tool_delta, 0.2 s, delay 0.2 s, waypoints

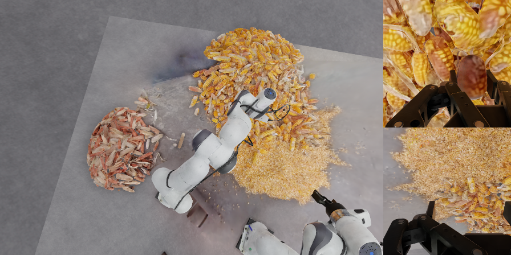R 643 990 -125, 22 89 39, -87 0 49, 88. L 418 1285 399, 3 100 3, -95 2 30, 40. Camera 1374, 0 98 21, 100 0 0

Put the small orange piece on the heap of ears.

L499502499500500501460
